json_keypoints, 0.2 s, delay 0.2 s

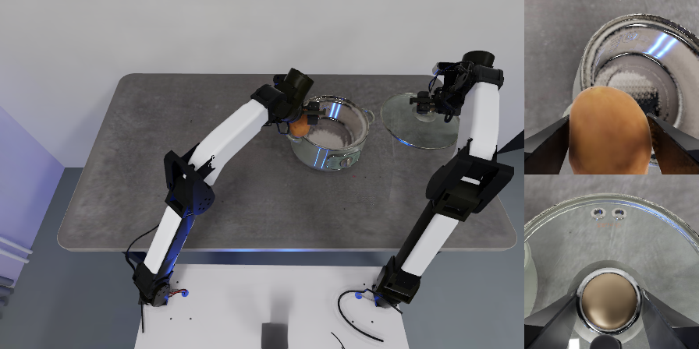R 474 -455 221, 52 -5 -85, -8 -100 1, 45. L 454 -81 214, 57 -35 -75, -26 -94 24, 59. Camera -133 31 834, 53 -1 -85, 0 -100 1
{"right": {"points": [411.4, -448.9, 323.7, 476.7, -422.1, 221.3, 471.4, -487.3, 221.7]}, "left": {"points": [385.3, -38.9, 303.0, 443.4, -117.4, 222.9, 463.8, -43.6, 204.1]}}

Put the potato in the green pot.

{"right": {"points": [411.7, -482.1, 330.3, 479.3, -478.2, 230.7, 477.5, -498.1, 230.7]}, "left": {"points": [395.0, -66.1, 303.1, 463.1, -134.9, 229.6, 478.0, -99.8, 220.9]}}
